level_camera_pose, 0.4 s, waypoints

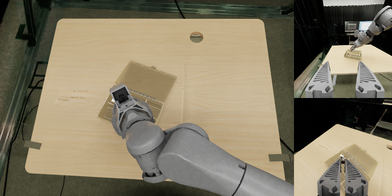R -121 695 256, -29 77 57, 89 0 46, 15. L -236 601 -40, 7 36 93, 100 1 -8, 119. Camera 783, -6 93 36, 100 7 0
R470674314471577557589500546015 L441650240507536593600501492119

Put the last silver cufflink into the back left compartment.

R468679318471577557589500546010
